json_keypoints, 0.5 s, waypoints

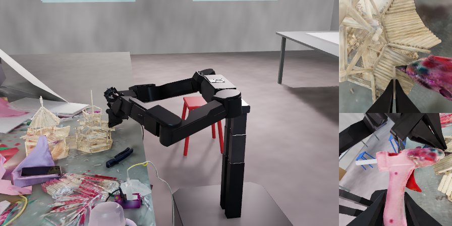R 593 -52 144, -35 88 -31, 84 14 -52, 29. L 669 63 118, 43 -39 -81, -84 -51 -20, 3. Base. Camera 689 1888 840, -16 -93 -34, -99 17 0
{"right": {"points": [634.8, -158.2, 182.2, 573.0, -55.6, 157.1, 613.7, -48.7, 131.7]}, "left": {"points": [617.0, 110.8, 214.9, 659.3, 57.6, 115.3, 678.5, 69.2, 119.9]}, "base": [0.0, 0.0, 0.000]}

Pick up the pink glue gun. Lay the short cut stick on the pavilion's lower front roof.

{"right": {"points": [589.5, -185.8, 202.4, 539.5, -81.2, 169.6, 556.4, -78.3, 159.2]}, "left": {"points": [617.2, 110.8, 215.0, 653.0, 53.8, 113.8, 684.8, 73.0, 121.4]}, "base": [-0.1, 0.1, -0.001]}
